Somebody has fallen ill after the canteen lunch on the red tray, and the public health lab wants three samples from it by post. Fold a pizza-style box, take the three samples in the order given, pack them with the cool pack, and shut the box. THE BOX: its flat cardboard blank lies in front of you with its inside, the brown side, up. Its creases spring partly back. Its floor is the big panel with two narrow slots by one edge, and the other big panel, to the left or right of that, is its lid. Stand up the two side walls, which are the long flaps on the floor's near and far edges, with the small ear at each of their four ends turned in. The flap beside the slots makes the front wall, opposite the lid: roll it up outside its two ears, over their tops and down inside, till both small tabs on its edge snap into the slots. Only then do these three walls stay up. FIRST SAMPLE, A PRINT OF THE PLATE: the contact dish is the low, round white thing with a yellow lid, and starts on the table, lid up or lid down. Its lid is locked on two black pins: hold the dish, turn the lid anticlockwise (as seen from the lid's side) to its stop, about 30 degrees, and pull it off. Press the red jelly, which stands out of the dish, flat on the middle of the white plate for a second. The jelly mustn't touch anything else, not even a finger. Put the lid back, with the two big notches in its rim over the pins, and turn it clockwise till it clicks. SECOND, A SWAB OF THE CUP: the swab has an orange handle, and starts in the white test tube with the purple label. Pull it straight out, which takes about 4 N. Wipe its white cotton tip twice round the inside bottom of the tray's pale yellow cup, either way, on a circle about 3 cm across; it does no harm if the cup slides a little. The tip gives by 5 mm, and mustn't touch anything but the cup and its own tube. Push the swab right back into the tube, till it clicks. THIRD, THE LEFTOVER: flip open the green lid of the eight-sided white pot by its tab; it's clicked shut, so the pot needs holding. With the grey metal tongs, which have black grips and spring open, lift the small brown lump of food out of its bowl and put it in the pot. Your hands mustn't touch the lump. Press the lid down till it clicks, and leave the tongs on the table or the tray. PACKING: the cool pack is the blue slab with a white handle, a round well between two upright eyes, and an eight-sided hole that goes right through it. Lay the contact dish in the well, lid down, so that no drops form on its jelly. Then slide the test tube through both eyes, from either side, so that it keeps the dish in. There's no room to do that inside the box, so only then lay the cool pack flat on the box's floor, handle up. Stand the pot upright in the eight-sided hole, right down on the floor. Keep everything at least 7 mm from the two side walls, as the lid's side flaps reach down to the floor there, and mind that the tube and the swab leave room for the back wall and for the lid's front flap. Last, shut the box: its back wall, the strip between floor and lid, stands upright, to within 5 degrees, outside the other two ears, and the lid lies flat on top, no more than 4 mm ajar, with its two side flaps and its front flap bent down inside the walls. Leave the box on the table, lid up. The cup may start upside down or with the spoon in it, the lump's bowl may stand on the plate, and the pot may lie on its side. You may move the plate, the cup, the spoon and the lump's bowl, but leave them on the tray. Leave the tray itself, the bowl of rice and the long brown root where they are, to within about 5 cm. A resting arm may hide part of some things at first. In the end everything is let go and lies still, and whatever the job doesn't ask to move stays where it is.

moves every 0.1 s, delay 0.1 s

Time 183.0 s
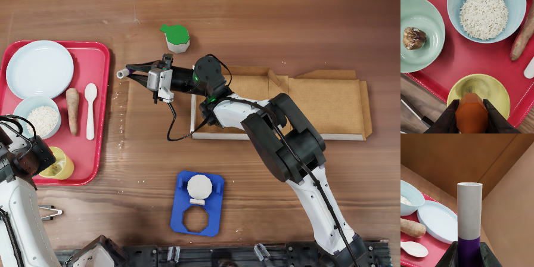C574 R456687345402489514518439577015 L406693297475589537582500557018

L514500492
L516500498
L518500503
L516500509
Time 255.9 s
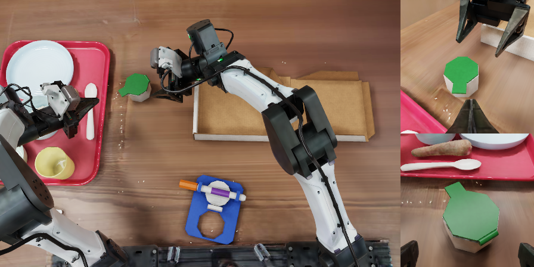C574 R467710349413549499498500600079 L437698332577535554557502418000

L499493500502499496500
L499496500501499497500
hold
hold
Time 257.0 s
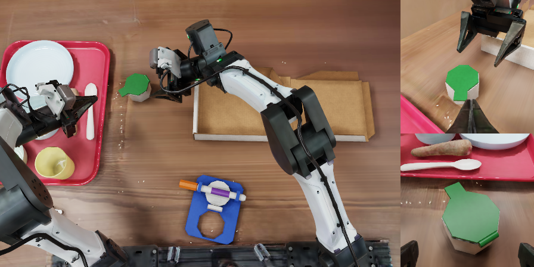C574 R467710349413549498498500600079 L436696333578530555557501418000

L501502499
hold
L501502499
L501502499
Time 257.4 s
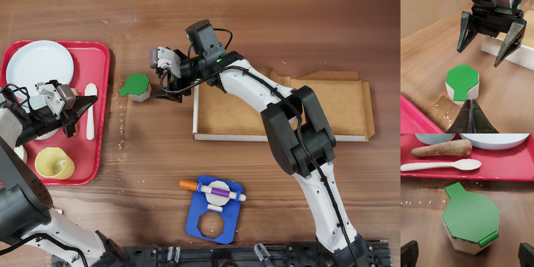C574 R467710349413549498498500600079 L436696333578530555557501418000

L501502499
hold
hold
hold
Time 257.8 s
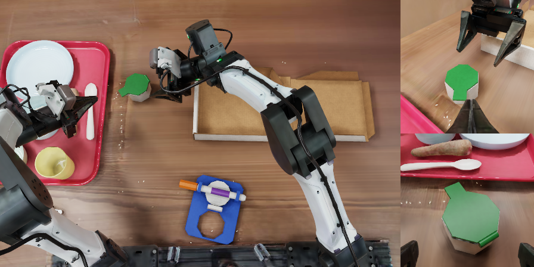C574 R467710349413549498498500600079 L436696332578530555557500418000

hold
R493505499500506500500
R487510499499514501500
R485519495496519499500
R489522492492521497500
R494513498493519497500
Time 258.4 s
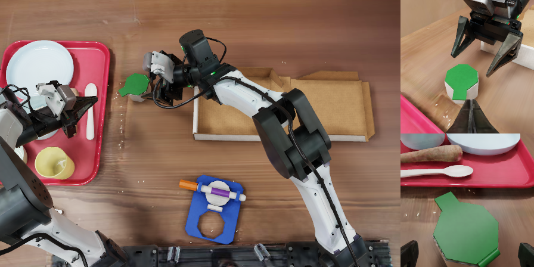C574 R461713349411545509508495600079 L436696332578530555557500418000

R498508503495514497500
R500505505497510498500
R500504505498506498500
R498506503499504499500
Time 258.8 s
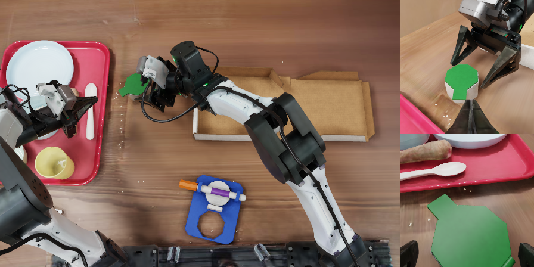C574 R458716349414547518519499598079 L436696332578530555557500418000

R497506502
R496508502
R494506503
R495504504
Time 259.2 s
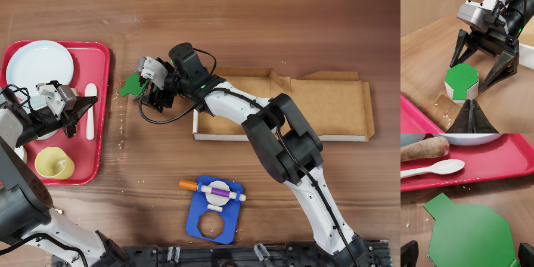C574 R457718349414548518521500598079 L436696332578530555557500418000

R497502503
R499501503
R500501503
R500501502
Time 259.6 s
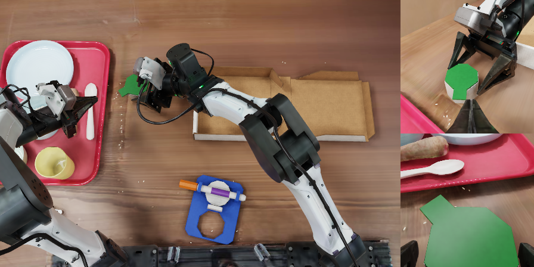C574 R456718350414548518521500598079 L436696332578530555557500418000

R500501502
hold
hold
hold
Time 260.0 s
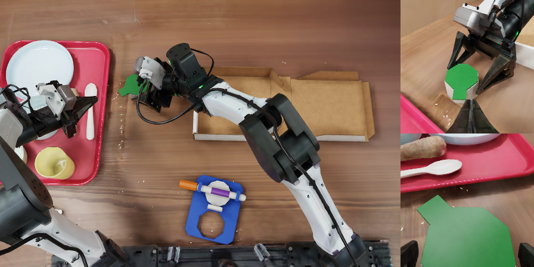C574 R456719350415548519522500598079 L436696332578530555557500418000

hold
hold
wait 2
R500500500500500500473
R500499500500500500473
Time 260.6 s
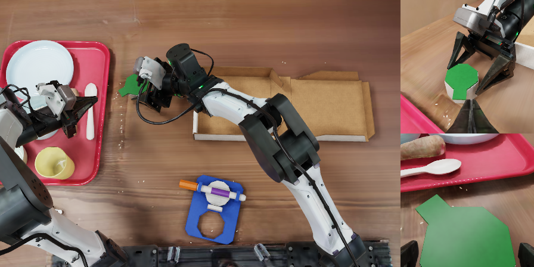C574 R456719350415548520522500597072 L436696332578530555557500418000

R500499500500500500487
R500500500500500500491
R500500500500500500491
R500500500500500500491
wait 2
R500485499500499500490
R500470499
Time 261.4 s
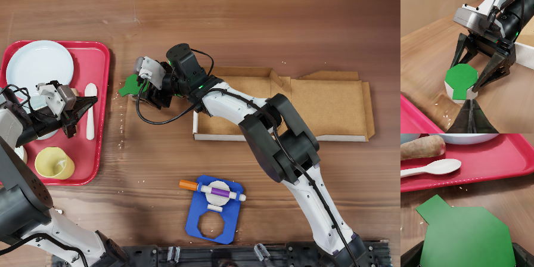C574 R456719350415549520522500597063 L436696332578530555557500418000

R499456495500497500490
R499443492502496502490
R495431487505496504490
R492423483507495506490
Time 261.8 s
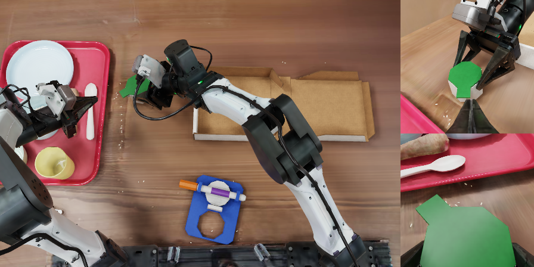C574 R457716348417554516522504597063 L436696332578530555557500418000

R493434486506495506490
R497453491505497505490
R501472496503498503490
R502479497502498502490
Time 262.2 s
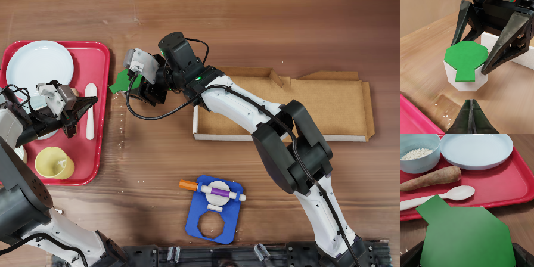C574 R454703346415550516520501598063 L436696332578530555557500418000

R502479497502498502490
R502478497503498503490
R501478498503498503490
R501481498502498503490
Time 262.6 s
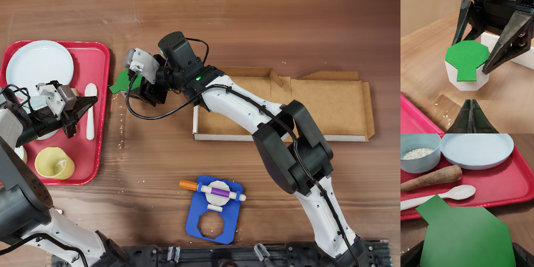C574 R454701345415550516519501598063 L436696332578530555557500418000

R502491498
R502501499
R502506499
R502506499
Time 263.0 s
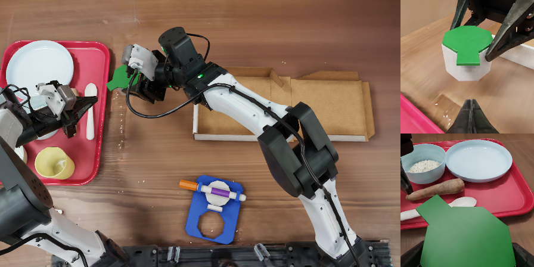C574 R454696345413547516517500598063 L436696332578530555557500418000

R502507499
R501506500
R500504500
R500503500
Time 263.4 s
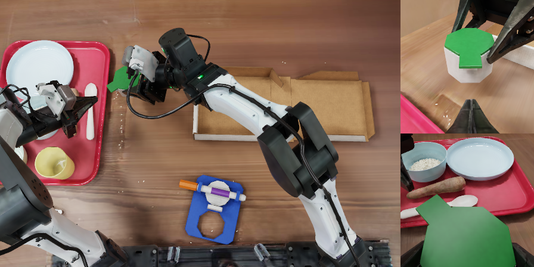C574 R454697344413548515517500598063 L436696332578530555557500418000

R500503500
R500503500
R500503500
R500502500
R500502501
R500502501
R500502500
R500502500
R500502501
R500502501 L506501505
L513502510
L520502512
L524500512496500497500
L518497509495499497500
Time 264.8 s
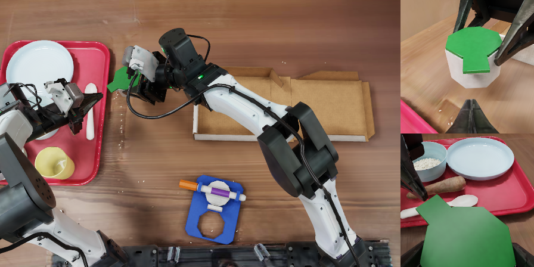C574 R454697344413548515517500598063 L440699336578530555557506418000

L513496505494498497500
L509496504496498498500
L508496504497499499500
L506495503
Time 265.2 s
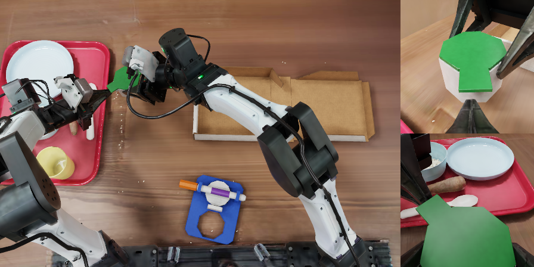C574 R454697344413548515517500598063 L444700338578530555557501418000

L504495502
L502495502
L502495501
L502491501
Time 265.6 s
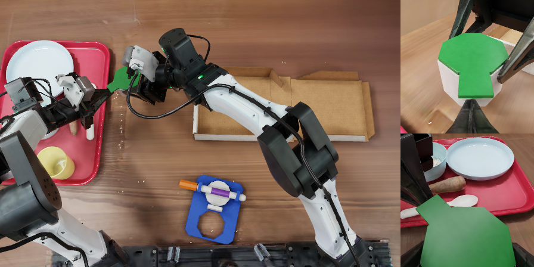C574 R454697344413548515517500599063 L445700339578530555558499418000

L502487501
L501484501
L501483501
L501482502
